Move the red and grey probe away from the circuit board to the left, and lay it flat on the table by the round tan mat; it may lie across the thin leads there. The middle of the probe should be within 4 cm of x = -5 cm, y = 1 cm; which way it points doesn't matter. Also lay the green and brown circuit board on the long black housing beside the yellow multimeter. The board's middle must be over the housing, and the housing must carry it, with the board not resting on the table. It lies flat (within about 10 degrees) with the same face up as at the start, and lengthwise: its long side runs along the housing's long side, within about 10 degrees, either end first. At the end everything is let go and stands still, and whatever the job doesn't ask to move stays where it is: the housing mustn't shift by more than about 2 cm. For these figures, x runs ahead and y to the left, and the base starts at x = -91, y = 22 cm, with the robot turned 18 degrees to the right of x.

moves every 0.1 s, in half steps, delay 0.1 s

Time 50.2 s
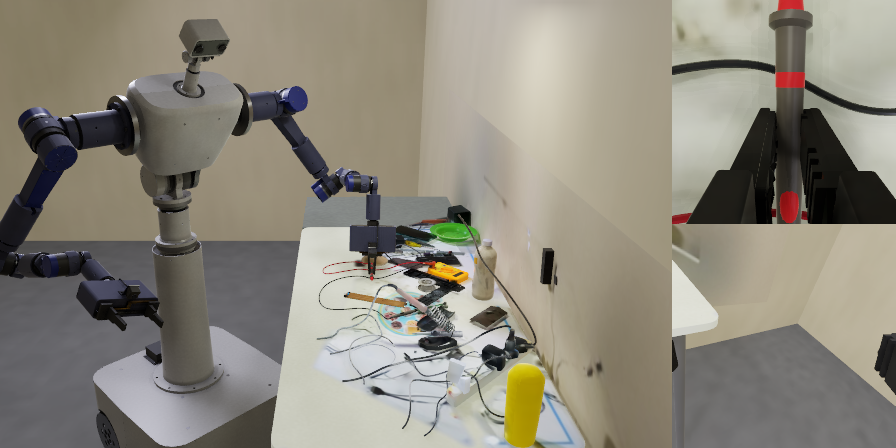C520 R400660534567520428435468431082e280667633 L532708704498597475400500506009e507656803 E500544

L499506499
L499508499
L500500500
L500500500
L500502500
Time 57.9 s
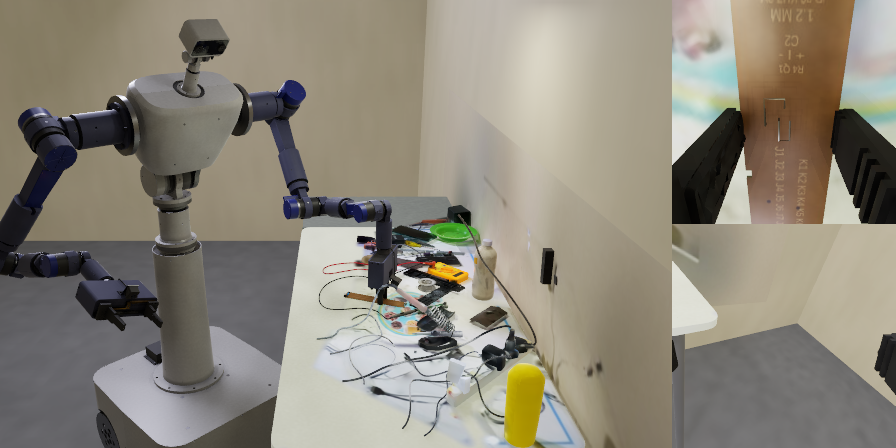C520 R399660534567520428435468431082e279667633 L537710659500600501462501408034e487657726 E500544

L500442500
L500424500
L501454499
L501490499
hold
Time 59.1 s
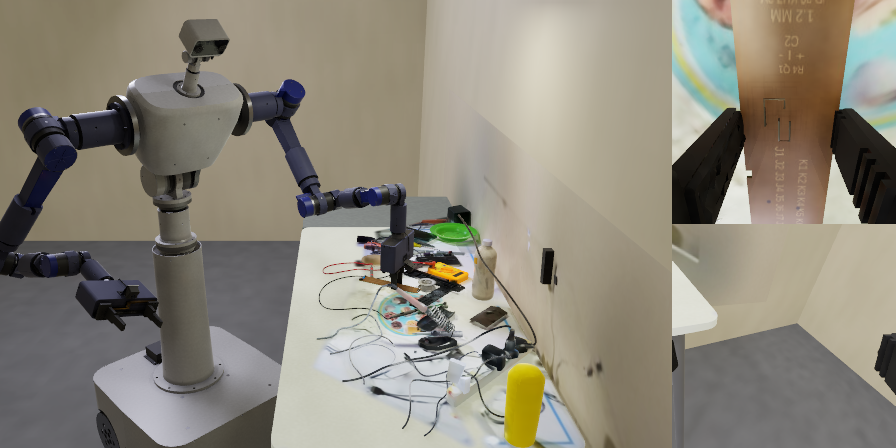C520 R399660534567520428435468431082e279667633 L552699663502600501447502415034e501652729 E500544

L664504586500526500490e619448570
L650496592500520500490e602446567
L622492584499512499490e575454558
L575492555497506500490e545472537
L529496522e516488515
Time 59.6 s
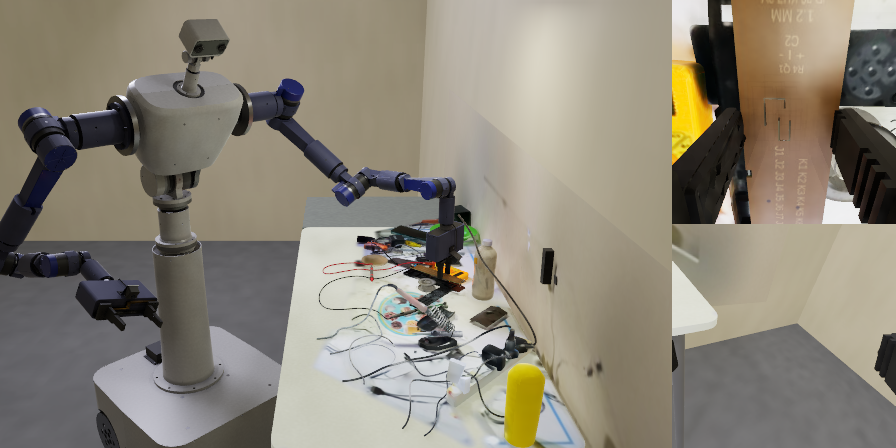C520 R399660534567520428435468431082e279667633 L589700684502600500431501428034e526640744 E500544

L506500503
hold
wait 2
L499504499
L497506497
L497504497
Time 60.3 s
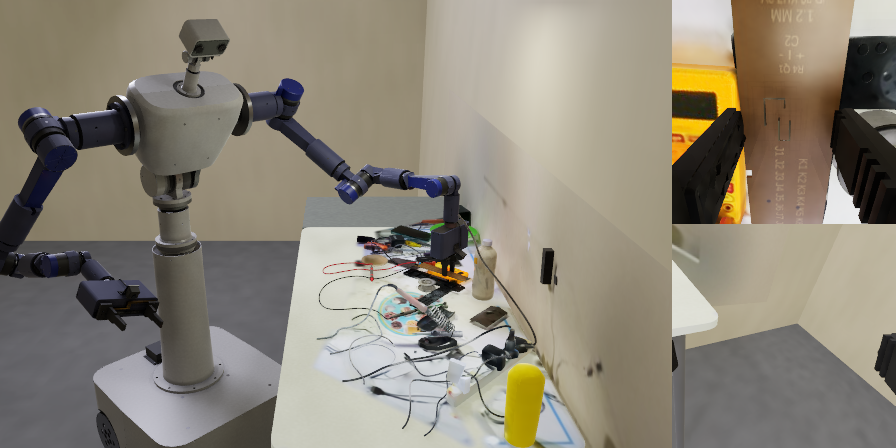C520 R400660534567520428435468431082e280667633 L591700685502600499431501428034e528639746 E500544

L497506497
L497508497
L497506497
L497504497
L497506497
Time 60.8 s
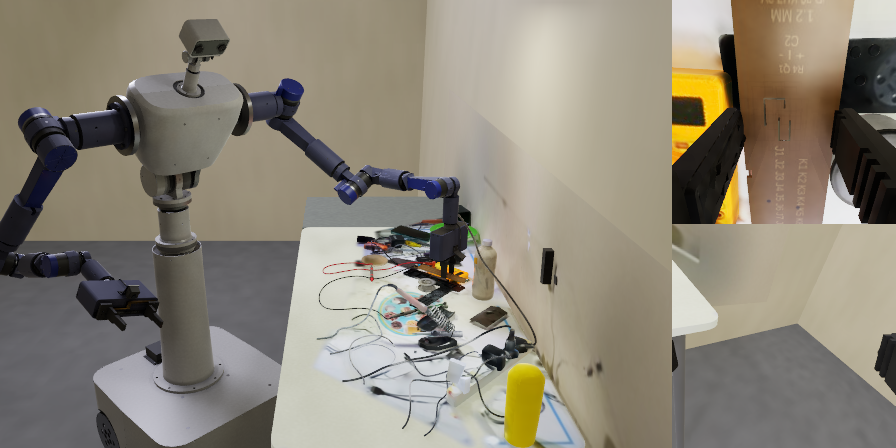C520 R400660534567520428435468431082e280667633 L590701684502600499430500428034e528639746 E500544

L499506499
L499506499
L500508500
L500508500
L500508500
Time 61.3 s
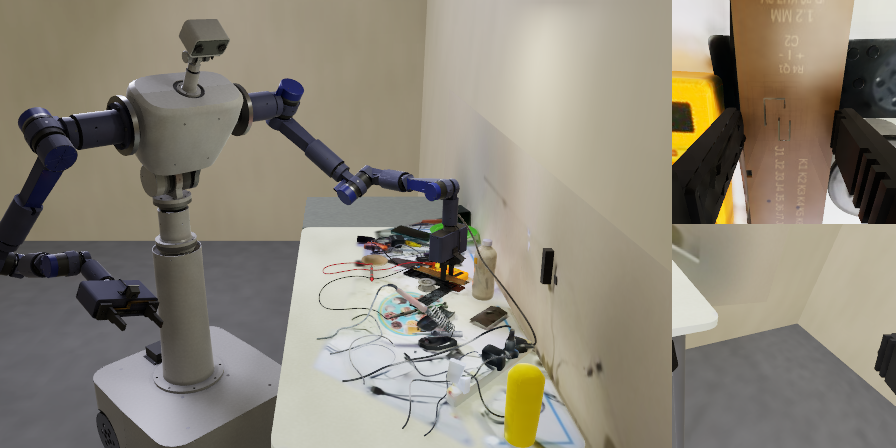C520 R400660534567520428435468431082e280667633 L590702684502600499430500428034e527640745 E500544

L500508500
L500506500
L500506500
L500508500
L499506501
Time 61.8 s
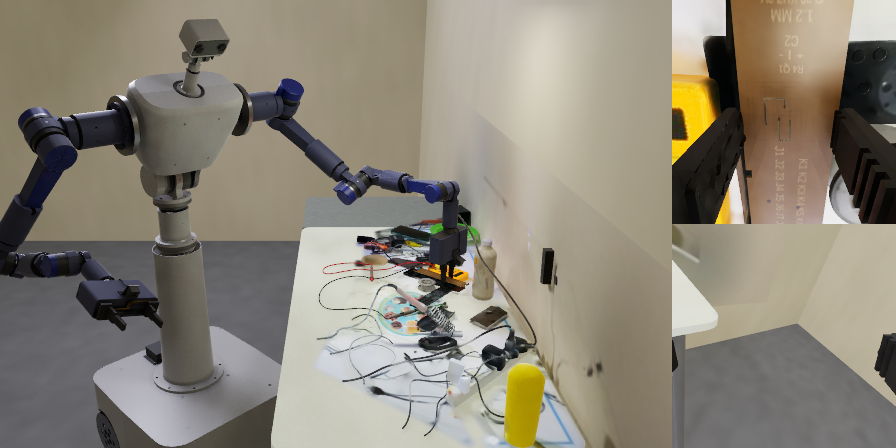C520 R400660534567520428435468431082e280667633 L590704684502600499431500428034e527640745 E500544

L499506501
L500510500
L500508500
L500506500
L500508500
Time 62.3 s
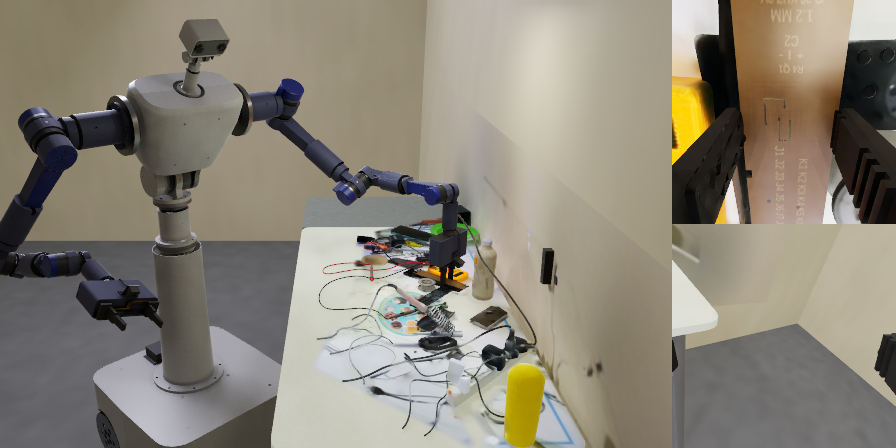C520 R400660534567520428435468431082e280667633 L590705684502600499431500428034e527640745 E500544

L500506500
L500506500
L500508500
L500508500
L499508501
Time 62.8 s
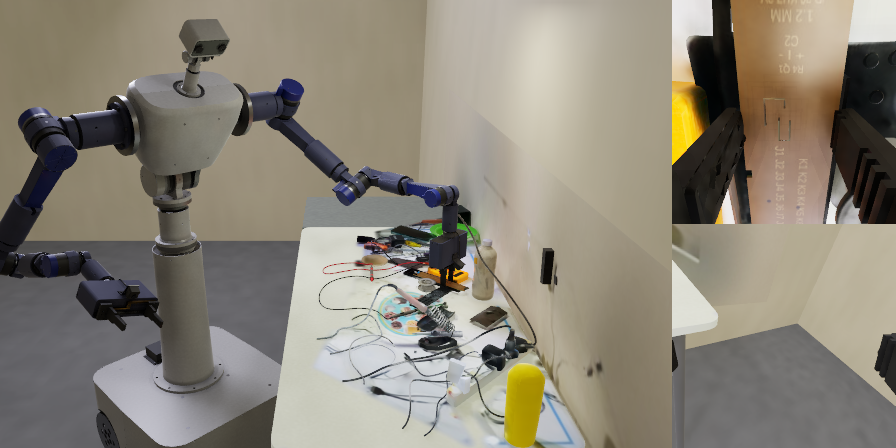C520 R400660534567520428435468431082e280667633 L590707684502600499431500428034e526640745 E500544

L500500500
L500500500
L499502501
L499498501
L499498501
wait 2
L500500500500500500514
L500498500500500500512
L499500501500500500509
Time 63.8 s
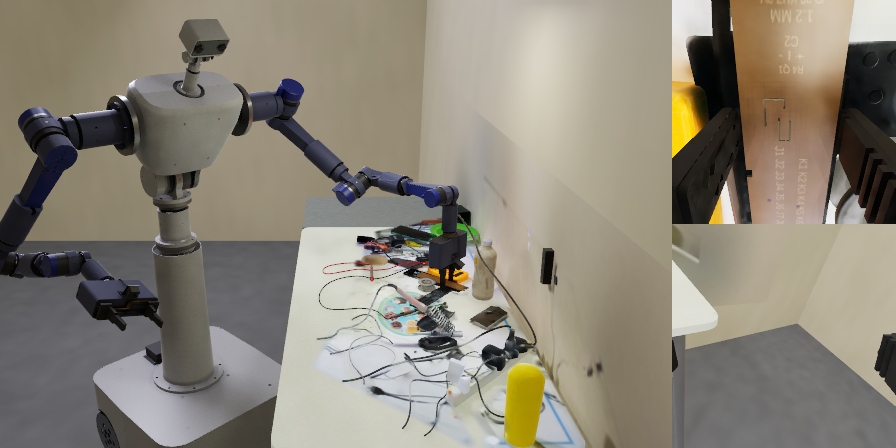C520 R400660534567520428435468431082e280667633 L590707684502600499430500428042e526640745 E500544

hold
L500478500
L500456500
L492432511500500500523
L479412522500500500523
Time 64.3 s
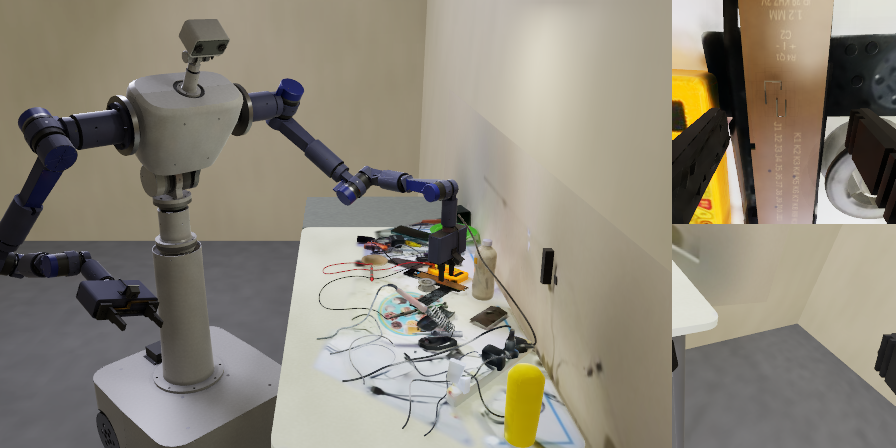C520 R400660534567520428435468431082e280667633 L589700684502600499430501429053e527640746 E500544

L469408532500500500523
L463410539500500500513
L478452526500500500505
L494492506
hold
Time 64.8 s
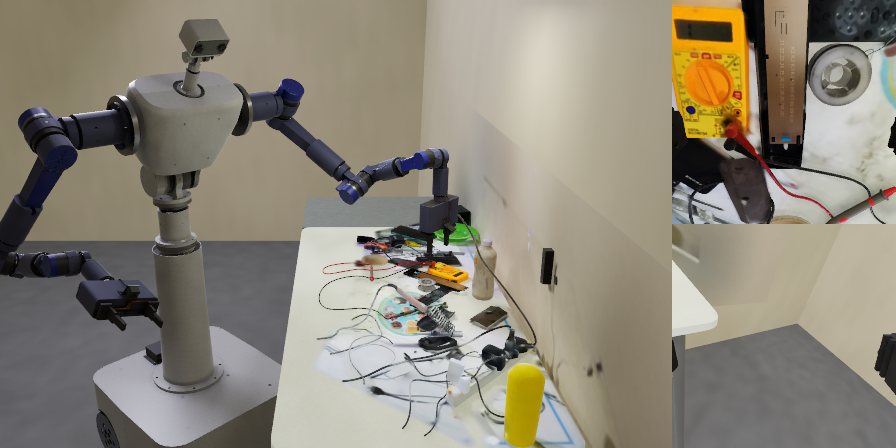C520 R400660534567520428435468431082e280667633 L583680690502600499430501429081e528641752 E500544

hold
hold
hold
hold
hold
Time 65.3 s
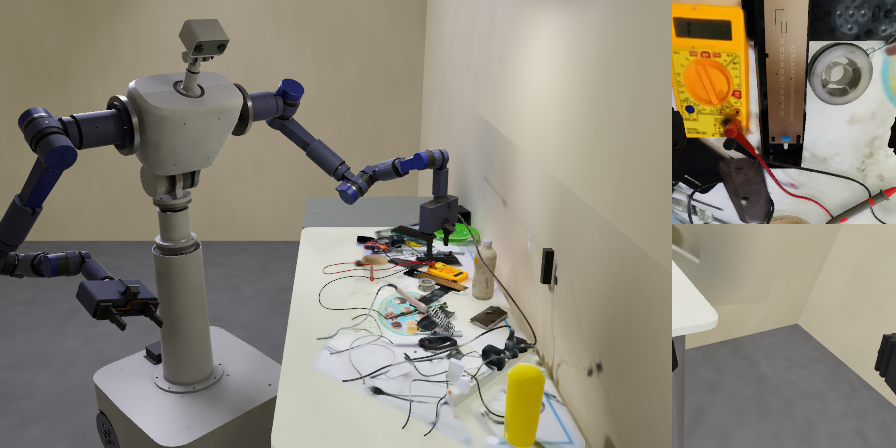C520 R400660534567520428435468431082e280667633 L583681690502600499430501428081e528641752 E500544

hold
hold
hold
hold
hold
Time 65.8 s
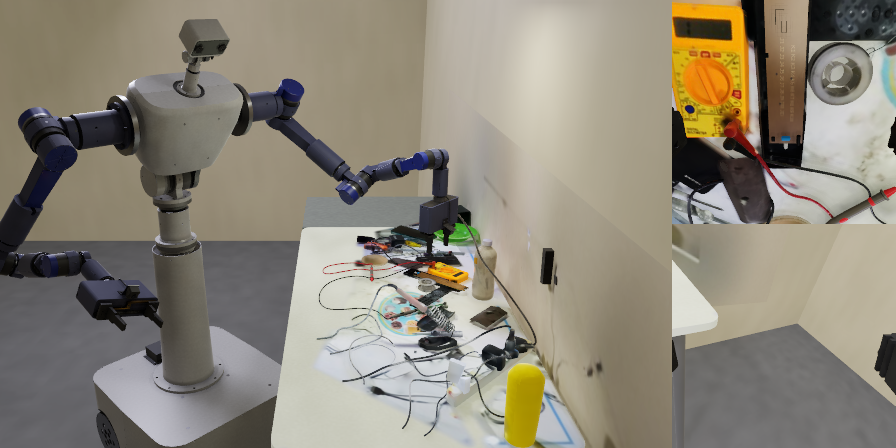C520 R400660534567520428435468431082e280667633 L583681690502600499430501428081e528641752 E500544

hold
hold
hold
hold
hold
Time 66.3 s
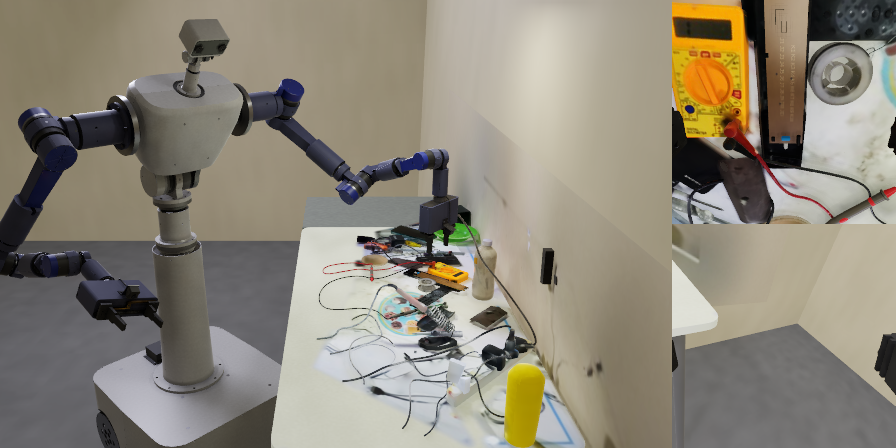C520 R400660534567520428435468431082e280667633 L583681690502600499430501428081e528641752 E500544

done
